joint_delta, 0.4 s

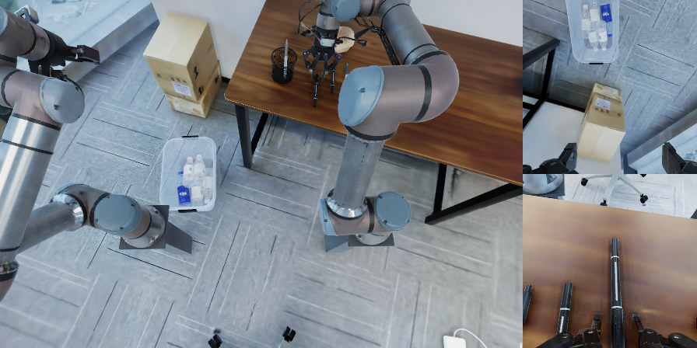R joints 92 -67 80 -78 -85 10, 518 -233 22, -43 7 -90, 15 99 0, 33. L joints 72 -126 111 -103 -81 -16, 378 472 267, 49 0 -87, -1 100 -1, 87. Camera -201 -16 909, 35 0 -94, -1 -100 0

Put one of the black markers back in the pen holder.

R501503501501498497467 L500500500500500500501
